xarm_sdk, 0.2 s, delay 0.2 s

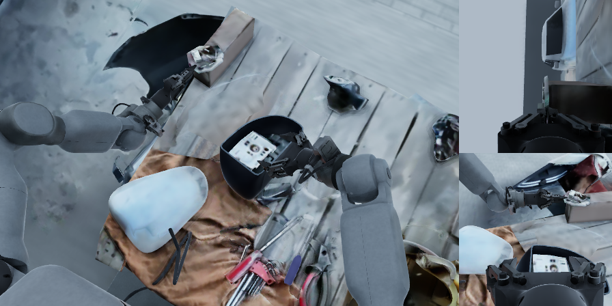R 561 -113 283, 15 69 -71, 98 -21 -1, 89. L 751 223 120, 97 -24 1, 1 -1 -100, 5. Camera 157 -214 1370, 30 16 -94, 47 -88 0
right.set_servo_cartesian([561.2, -112.9, 282.9, -179.5, -44.9, 77.3])
right.set_gripper_position(842)
left.set_servo_cartesian([750.8, 222.9, 119.6, -89.2, -0.1, -103.7])
left.set_gripper_position(44)

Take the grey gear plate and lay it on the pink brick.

right.set_servo_cartesian([561.3, -112.9, 282.9, -179.5, -44.8, 77.3])
right.set_gripper_position(850)
left.set_servo_cartesian([750.9, 222.7, 118.7, -89.3, -0.3, -103.7])
left.set_gripper_position(195)
